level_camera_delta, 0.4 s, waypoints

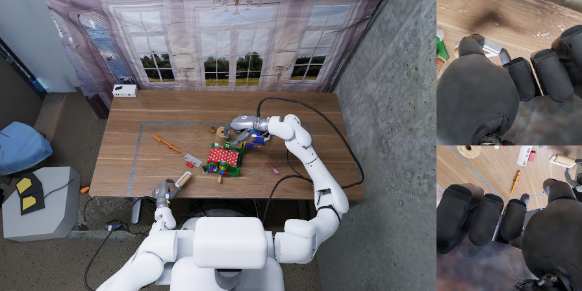R 63 1011 584, -28 95 -15, 50 1 -87, 26, tips -65 -142 233, -61 -175 232, -26 -135 139, -12 -144 129, 5 -151 122. L -201 1276 461, 41 86 30, -77 15 62, 27, tips -68 150 218, -69 187 218, -32 147 125, -13 153 117, 9 153 118. Camera 1335, 1 88 48, 100 -1 0

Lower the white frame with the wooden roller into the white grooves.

R493502499500500499503t500500500i500500500r500500500 L552415520525530544473i500500500m500500500
